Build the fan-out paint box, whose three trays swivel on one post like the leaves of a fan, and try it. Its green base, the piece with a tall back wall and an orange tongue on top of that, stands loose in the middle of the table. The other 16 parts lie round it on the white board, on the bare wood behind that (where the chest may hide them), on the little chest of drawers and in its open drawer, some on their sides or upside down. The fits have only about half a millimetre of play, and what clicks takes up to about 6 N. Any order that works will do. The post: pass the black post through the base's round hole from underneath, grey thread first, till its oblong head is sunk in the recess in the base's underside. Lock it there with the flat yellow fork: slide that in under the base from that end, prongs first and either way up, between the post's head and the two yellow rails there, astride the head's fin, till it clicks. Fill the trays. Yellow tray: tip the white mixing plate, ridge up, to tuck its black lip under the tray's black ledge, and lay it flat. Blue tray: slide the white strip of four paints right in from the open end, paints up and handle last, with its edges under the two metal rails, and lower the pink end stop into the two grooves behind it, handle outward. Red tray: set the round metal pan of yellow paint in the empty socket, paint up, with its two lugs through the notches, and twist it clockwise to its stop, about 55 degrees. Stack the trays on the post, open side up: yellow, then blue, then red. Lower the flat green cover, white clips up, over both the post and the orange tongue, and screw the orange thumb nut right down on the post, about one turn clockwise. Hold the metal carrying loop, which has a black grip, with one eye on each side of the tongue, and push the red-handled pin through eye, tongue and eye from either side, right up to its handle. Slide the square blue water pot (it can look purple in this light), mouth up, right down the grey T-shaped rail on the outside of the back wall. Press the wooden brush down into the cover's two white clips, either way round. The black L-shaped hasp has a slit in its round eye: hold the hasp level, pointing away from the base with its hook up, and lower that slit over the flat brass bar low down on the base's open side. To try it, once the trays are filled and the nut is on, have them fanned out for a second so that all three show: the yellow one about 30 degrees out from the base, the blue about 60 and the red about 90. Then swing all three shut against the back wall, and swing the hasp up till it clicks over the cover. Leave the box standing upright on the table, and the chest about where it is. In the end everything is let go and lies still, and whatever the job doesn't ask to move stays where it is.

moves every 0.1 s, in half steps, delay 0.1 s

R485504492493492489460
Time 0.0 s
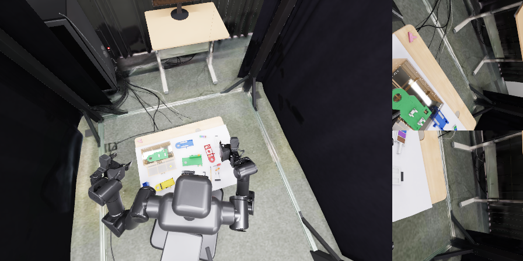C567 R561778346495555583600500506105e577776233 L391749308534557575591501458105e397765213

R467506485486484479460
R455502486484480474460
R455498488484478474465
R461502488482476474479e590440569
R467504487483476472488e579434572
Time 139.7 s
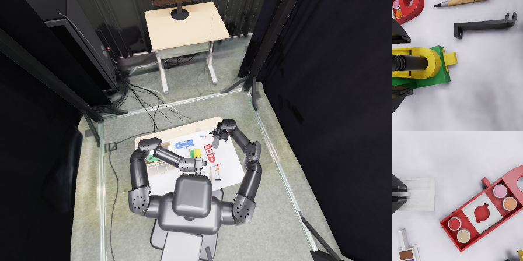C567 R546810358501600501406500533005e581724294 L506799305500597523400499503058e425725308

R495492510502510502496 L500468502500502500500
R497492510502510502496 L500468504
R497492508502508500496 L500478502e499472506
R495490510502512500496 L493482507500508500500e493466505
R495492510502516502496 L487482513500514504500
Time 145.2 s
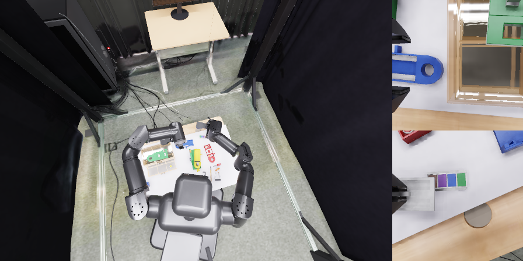C567 R534807368501600505515495599005e571734294 L472803343500600500472500596058e421702310

R499490506 L500504504
R499490506502504502496 L500504504
R499492506 L500504502500504500500
R499492506502504500496 L498504504
R499492506 L498502502
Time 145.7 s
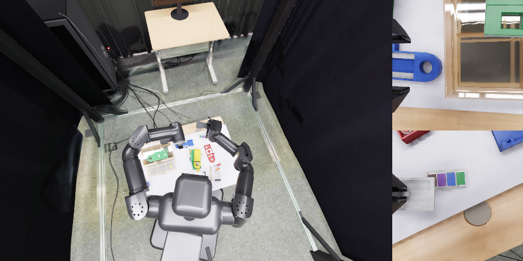C567 R534807368500600506517495598005e571734294 L471804344500600500475500597058e421702310

R499492506502504500496 L500502502500504500500
R497492506 L500504504
R497492506502504502496 L498504504
R499492508 L500504502500504500500
R499492506
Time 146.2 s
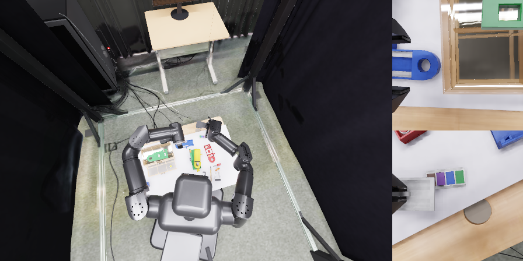C567 R534807368500600506520494598005e570734294 L470805345500600499477501597058e421702310

R499494506
R499494506
R499492506
R499492506
R499492506
R499492506
R499492506
R499492506
R500492504
R500494504
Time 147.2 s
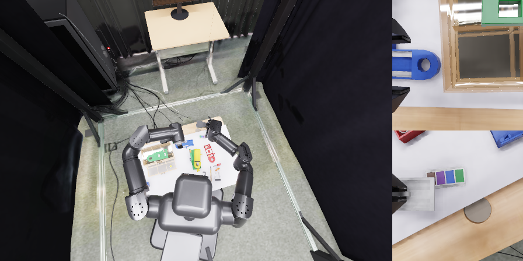C567 R534806368500600506520494598005e570734294 L471805345500600500478500597058e421701310

R500496502
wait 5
R496498504500518500496
R491496505500534502496
R482498502502536504496
R484500500502536504496
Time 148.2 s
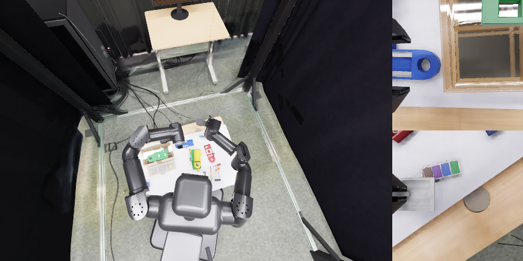C567 R533805370500600508538493592005e565734295 L471805345500600500478500597058e421701310

R484502496500536504496
R482502496500536504496
R482502494500538504496
R483502492500538504496
R483500492500536504496
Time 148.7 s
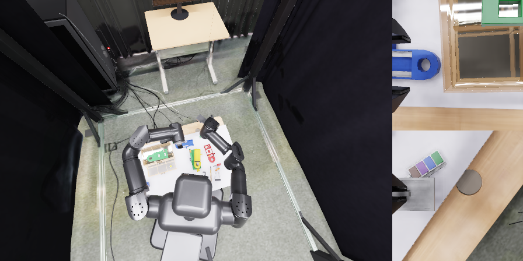C567 R530804369501600509567493574005e556735296 L471805345500600500478500597058e421701310

R482502494497534508496
R488504497497518506496
R494504495498506504496
R498504496
R498504496
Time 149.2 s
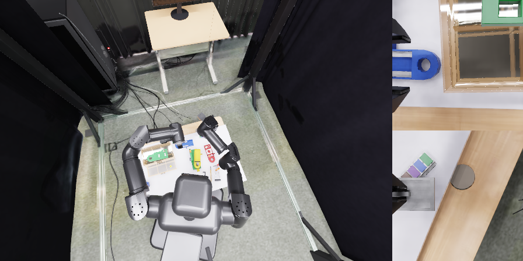C567 R528804369499600509577496563005e550735296 L471805345500600500478500597058e421701310

R498504498
R498504498
R498504498
hold
hold
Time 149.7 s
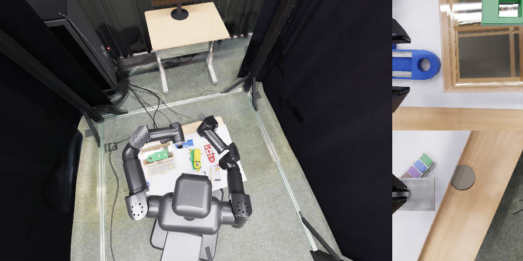C567 R528804369499600508577496563005e552736296 L471805345500600500478500597058e421701310

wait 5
R500496498499494510496
R498490500498490520496
R506488501498488522496
R504488500498488522496
R502486500498488522496
R502486500498488524496
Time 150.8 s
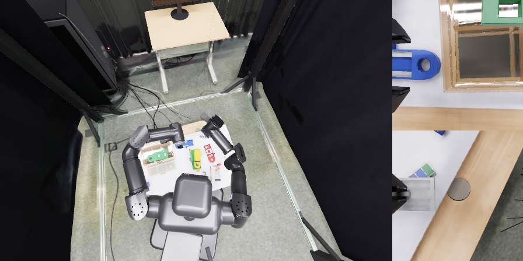C567 R527802368479598505569512571005e560737295 L471805345500600500478500597058e421701310

R504492500501494514496
R506498501
hold
hold
Re515474510
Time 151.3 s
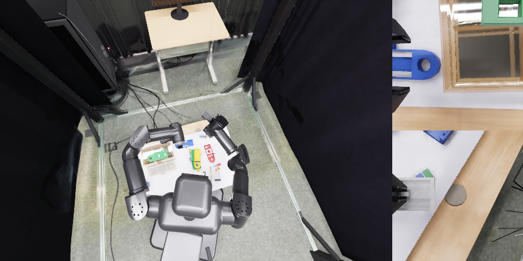C567 R527801369472596504566516573005e565735295 L471805345500600500478500597058e421701310

Re527448517
R512492505e526432521
R515490510e520426520
R515492510e510424519
R519492510503500494496e502422516
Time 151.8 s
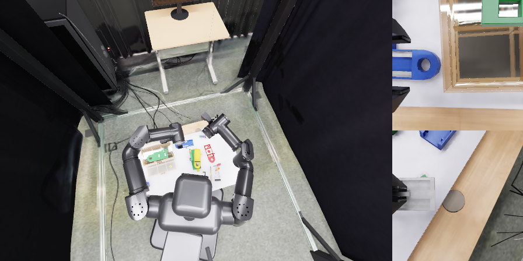C567 R524801367469595503566519573005e569723298 L471805345500600500478500597058e421701310

R523494510503500492496e494422516
R525496510503500492496e489436511
R525496510503498492496
R519496508503500494496
R508498503
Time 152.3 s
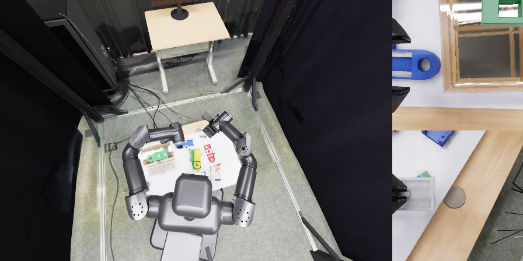C567 R527801368472596504566516573005e568711300 L471805345500600500478500597058e421701310

hold
hold
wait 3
R494498475498514496496
R487498447497526492496
R475496429497528494496
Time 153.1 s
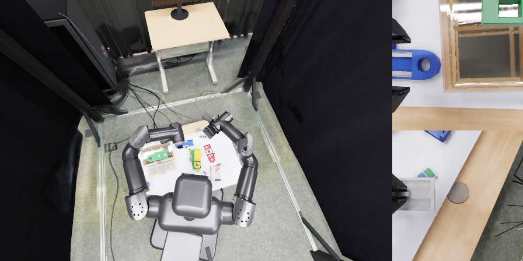C567 R527801364477597507574513566005e572712299 L471805345500600500478500597058e421701310

R473500429496530496496
R475502429496530498496
R477504429496530496496
R477504427498532496496
R477504427498532496496
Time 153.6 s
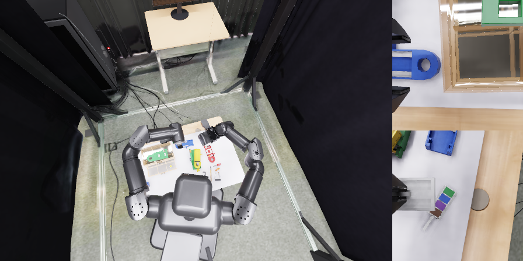C567 R522799348487598512591507541005e584718294 L471805345500600500478500597058e421701310

R479506424500530496496
R479506426500530496496
R485506448498516498496
R486506456500512498496
R490502459502520496496
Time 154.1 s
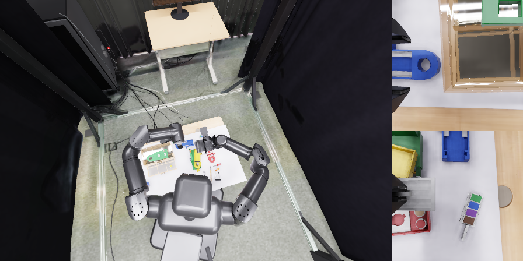C567 R519800335494598516598502519005e592724288 L471805345500600500478500597058e421701310

R485504450500518498496
R489504469500510500496
R492504475500508500496
R494502479500510500496e504492498
R492502477500508500496e504488502
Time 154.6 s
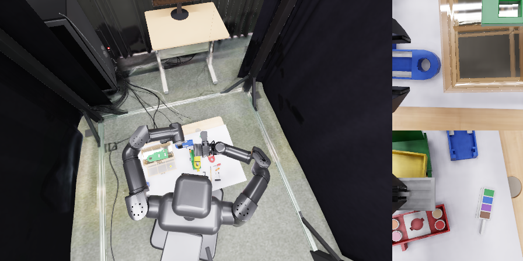C567 R516800326497598517600502507005e594727285 L471805345500600500478500597058e421701310

R496502482502508498496
R498502484502508498496
R496504482500506498496
R496504482500506498496e499488506
R496504483500506500496e499482508
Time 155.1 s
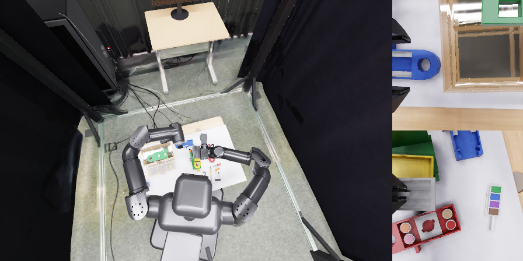C567 R515800322500598518600500499005e595726285 L471805345500600500478500597058e421701310

R499500492
hold
hold
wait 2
R482502502
R469502505500498500496
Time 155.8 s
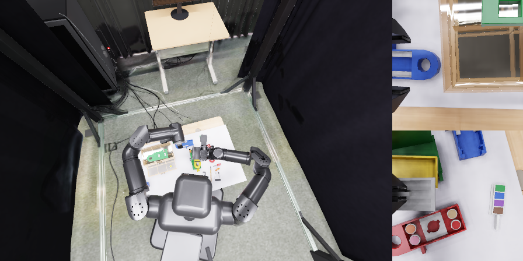C567 R514800322500598519600500498005e593724287 L471805345500600500478500597058e421701310

R474502501
R480500502e480482518
R480500504e480476520
R481500506
R485500505
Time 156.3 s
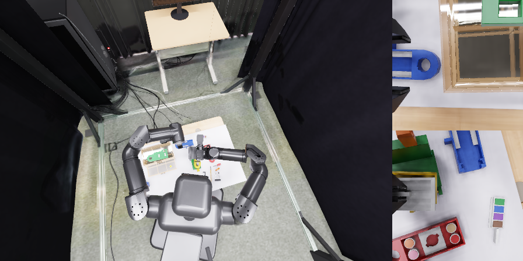C567 R508800322500598519600500499005e589722290 L471805345500600500478500597058e421701310

R490502501502498500496
R494506501e491484509
R496512502e489482511
R498514502
R500510502
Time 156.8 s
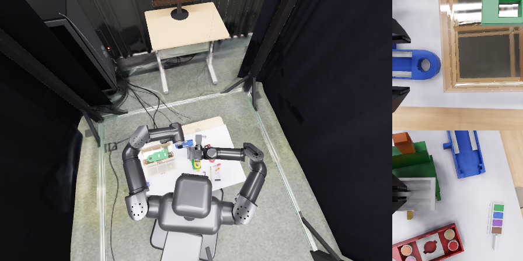C567 R506802323500598519600500500005e586720292 L471805345500600500478500597058e421701310

R500504502
R498502500
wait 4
R500508500
R500512500
R500510498
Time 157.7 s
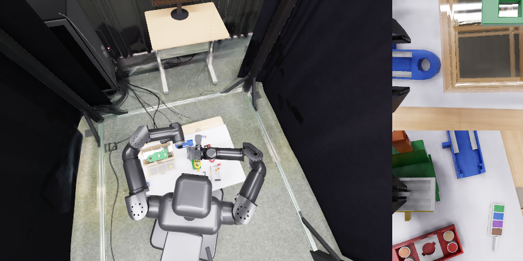C567 R506804323500598520600500500005e586721293 L471805345500600500478500597058e421701310

R500504498
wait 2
R500504500
R500510500
R500512500
R500512500
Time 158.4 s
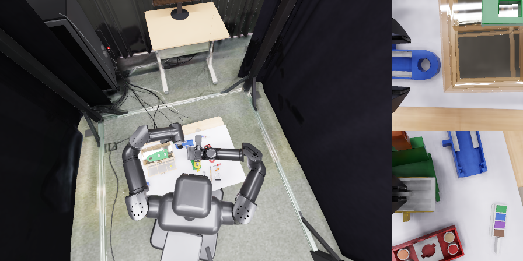C567 R506805323500598520600500500005e585721293 L471805345500600500478500597058e421701310

R500508500
Re496492504
Re498490504
hold
hold
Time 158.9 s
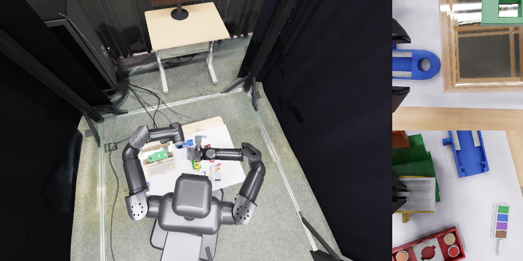C567 R506806323500598520600500500005e585721293 L471805345500600500478500597058e421701310

hold
R502502500
R502504500
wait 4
R500502496
R501502492
R501502488
R501502486
R501502486
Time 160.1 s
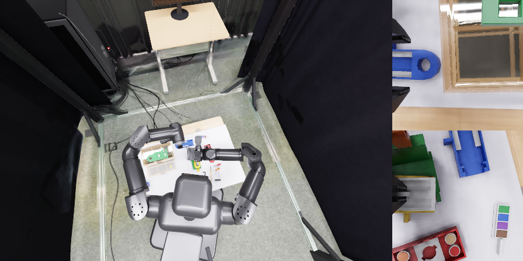C567 R506807322500598520600500500005e585721293 L471805345500600500478500597058e421701310

R501502486
R501502488e498492504
R501502492e498490504
R501502494
R501502494
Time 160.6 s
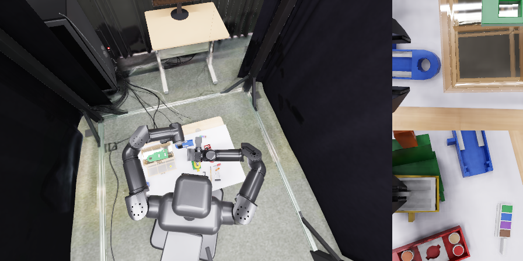C567 R506807321500598520600500500005e585720293 L471805345500600500478500597058e421701310

R501502494
R500502496
R500502496
R500502496
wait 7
R500504498492500499496
R500506498486500499496
R500506502486500501495
R499504506486500501495
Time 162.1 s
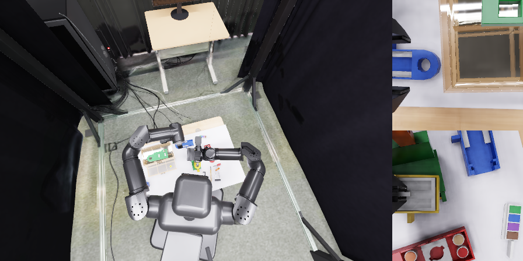C567 R506808320500599512600500500005e584720294 L471805345500600500478500597058e421701310

R499504506486500501496
R499504508488500501496
R499504508488500501496
R499506508488500501496
R499506508494502499496
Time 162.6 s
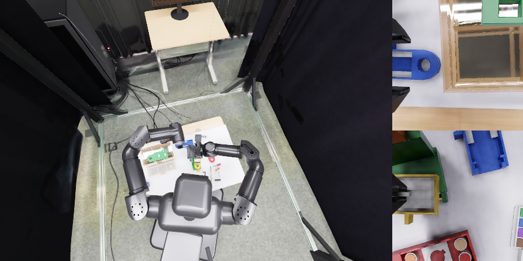C567 R506809320500600499600500501005e581719295 L471805345500600500478500597058e421701310

R499504506
R502504504
R502504504
R502504504
R502504504
R502504504
R502504504
R502504504
R502504504
R502504504
R502504504
R502504504
R502504504 L494490495500500498500
R502504504 L489482491500500496500
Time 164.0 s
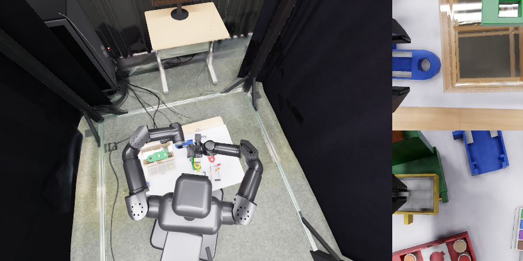C567 R506809320500600498600500501005e580719295 L470804344500600499478501598058e420701309

R502504504 L485476489503498494500
R502504504 L489476487503500494500
R502504504 L489476487501500494500
R502504504 L491480489
R502504504 L489480489502500496500
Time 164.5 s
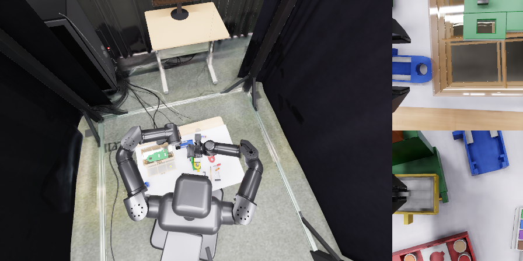C567 R506809320500600498600500501005e580719295 L467799342505600501477501597058e412698307

R502504504 L489478487503500494500
R502504504 L487476489
R502504504 L489476489501500494500
R502504504 L487476487501502494500
R502504504 L489482489
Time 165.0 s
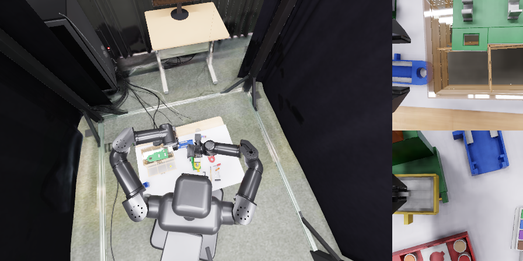C567 R506809320500600498600500501005e580719295 L464793338509600502477501597058e405695303

R502504504 L491482489502500496500
R502504504 L487480487501500494500
R502504504 L485478487501500494500
R502504504 L485478487503500494500
R502504504 L485478487503500494500
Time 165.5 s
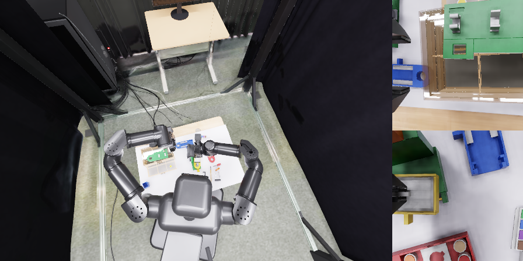C567 R506809320500600498600500501005e580719295 L460789335513599503478501597058e398693299

R502504504 L491480489
R502504504 L496490496
R502504504
R502504504
R502504504
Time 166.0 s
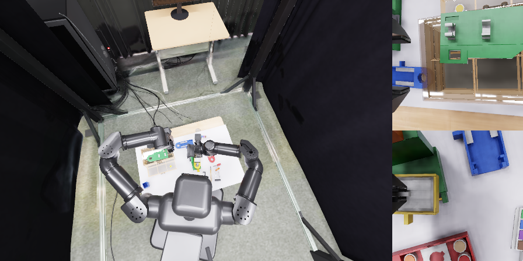C567 R506809320500600498600500501005e580719295 L459786334515599503478500597058e394692296

R502504504
R502504504
R502504504
R502504504
R502504504
R502504504
R502504504
R502504504
R502504504
R502504504500500500514
R502504504500500500507
R502502502
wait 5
R500470502
R500440502
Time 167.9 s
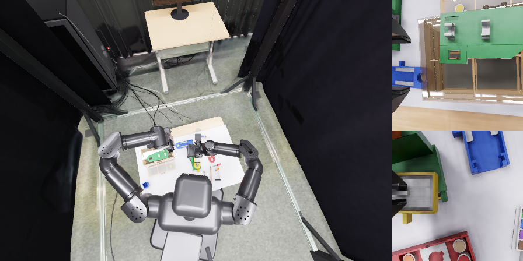C567 R506808319501600497600499501012e581718295 L459786334515599503478500597058e394693296

R511446513502486502500
R524468518504470502500
R536488522502466500500
R536496522502466500500
R536498524502464500500
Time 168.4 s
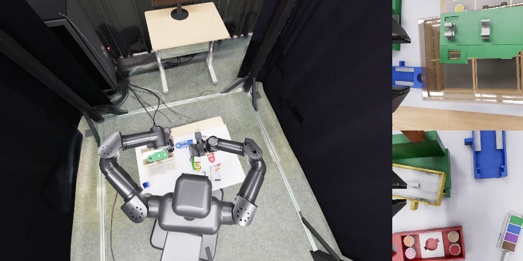C567 R512802321499600497597501525012e583713295 L459786334515599503478500597058e394693296

R536498524502464498500
R533496529504466498500
R531496529502466500500
R531496533502464500500
R528496539502464500500
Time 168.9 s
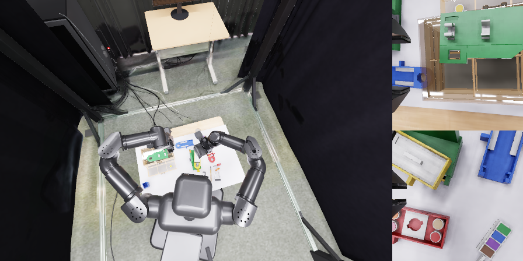C567 R521803327500600498583501556012e581711296 L459786334515599503478500597058e394693296

R524494541502466500500
R522494542502466500500
R520496544502464502500
R520496546502464502500
R519496550502464500500
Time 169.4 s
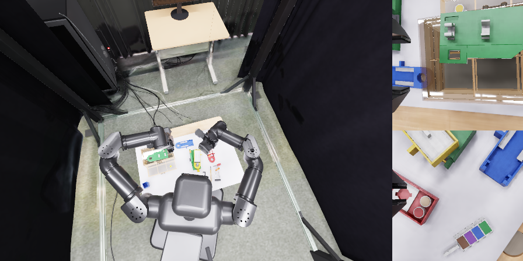C567 R528804337500600498560502580012e577709298 L459786334515599503478500597058e394693296

R519496552502464500500e481460508
R521496556502464498500e479456508
R530496561504462496500
R526496561504466496500
R525498551502474498500
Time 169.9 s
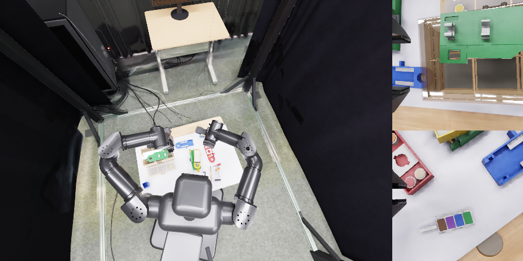C567 R533804350499600499531502595012e573704299 L459786334515599503478500597058e394693296

R518498542502478498500
R514496525502488498500
R506496523502492498500
R506494525502490500500
R506496525502490500500
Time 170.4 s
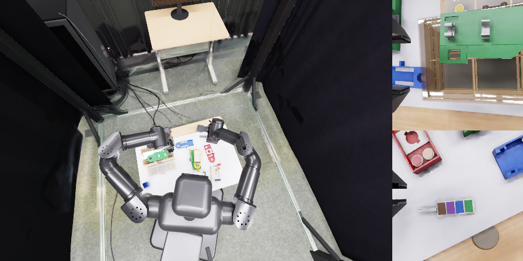C567 R535804357500600499518501598012e571703300 L459786334515599503478500597058e394693296

R508496521500490500500
R504496518500492500500
R506496519502492498500e502512500
R504498517502492498500e504514498
R499500512500494502500
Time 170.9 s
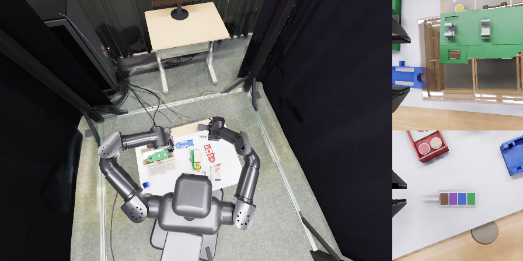C567 R538804362501600500510500600012e570704300 L459786334515599503478500597058e394693296

R497498508
R499496506
hold
hold
L506508505500500500518
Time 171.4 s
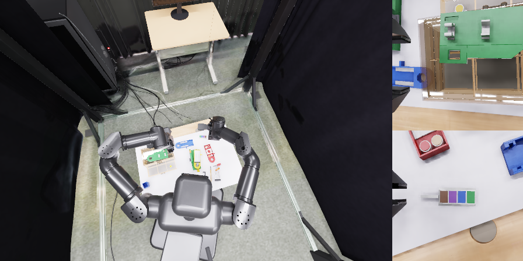C567 R538804362500600499508501600012e571705300 L459786334515599503478500597058e395693297

L513516511500500504518
L517522516497500506512
L517522516
L513522515499498506500
L511518511
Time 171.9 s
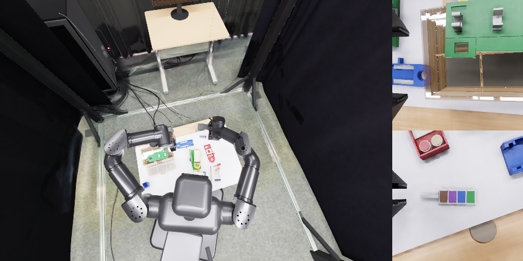C567 R537804362500600499508501600012e570705300 L462791337511599503477500597075e401694301

L511518509498500504500
L513522513500500504500
L513524513499500506500
L511522511
L509520511498500504500
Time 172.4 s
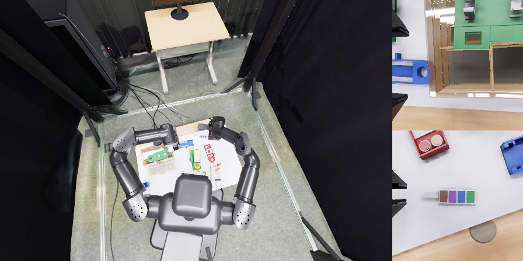C567 R537804363500600499508501600012e570705300 L465795340507600502478500597075e408696305

L509520509
L507516507500500504500
L505514507
L505512507
L505514507500500504500
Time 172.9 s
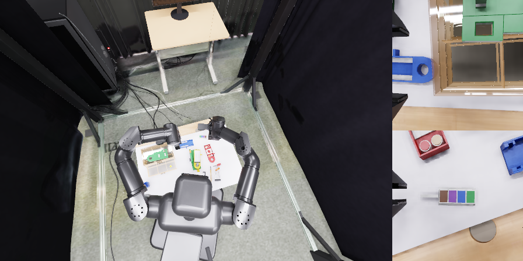C567 R537804363500600499508501600012e570705300 L467799342505600501478500597075e413698307

L508512505
L506512505
L501510506500498502500
L504510504
L504508502
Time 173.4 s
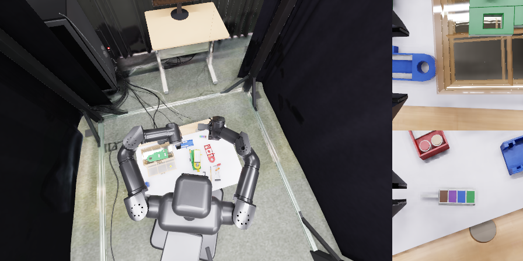C567 R537804363500600499508501600012e570705300 L469801343503600501477500597075e416699308

L504508502498500502500
L504508504
L502506504
L502506502
L504506502500500502500
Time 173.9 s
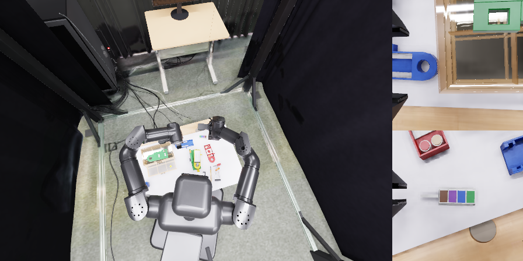C567 R537804363500600499508501600012e570705300 L469802344502600500477500597075e418700309

L504506502
L502506502
L500506500
L500506500
L502506502
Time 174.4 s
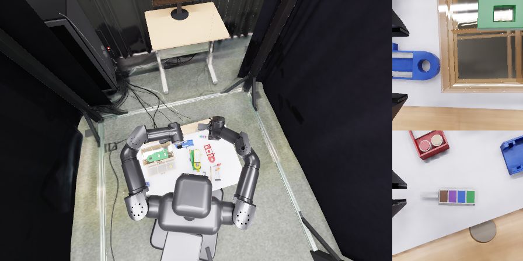C567 R537804363500600499508501600012e570705300 L470803344502600500477500597075e419701309

L504506502500500502500
L504506502
L502506502
L500506502
L500504500
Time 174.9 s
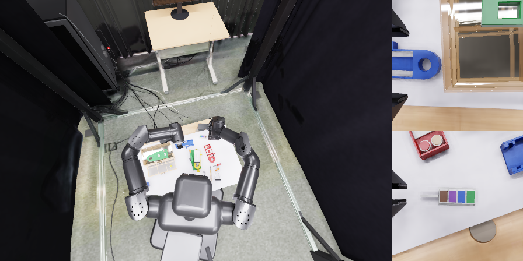C567 R537804363500600499508501600012e570705300 L470804345501600500477500597075e420701310

hold
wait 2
R494510501500502500507 L494512497500500502491
R488518501500502500507 L490520497500500502491
R484524498500502500505 L488522497500500500493
R486524499 L488518499
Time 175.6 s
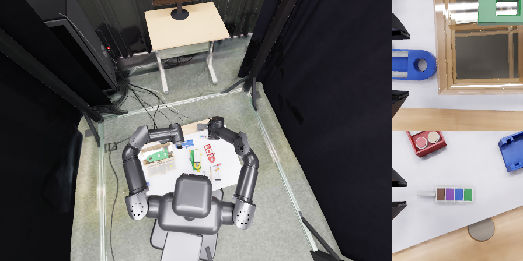C567 R536806363501600500509500600018e569706300 L469807345500600500477500597067e420703310

R488522499 L488518497
R490520499 L490516497
R492514497 L494510497
R494514497500502500500e502522498 L496510500
R496516500e502526498 L496512500
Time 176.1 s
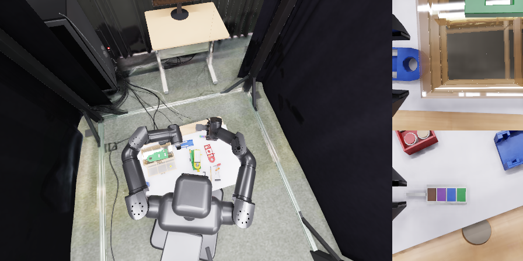C567 R534809364502600501509499600018e566710301 L467810344500600500477500597066e419705310

R492518495 L496514500
R496516496 L496512500
R496514498 L496510500
R496514498 L496510500
R496512498 L496508502
